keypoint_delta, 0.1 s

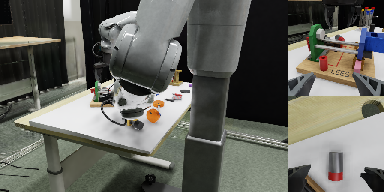R -193 325 1195, -17 97 18, 73 1 68, 72. L -124 323 930, -33 27 91, 94 0 34, 49. Camera 389, 0 32 95, 100 0 0

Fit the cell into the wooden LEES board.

R499505500524499522476499478 L500500500504500501496500498
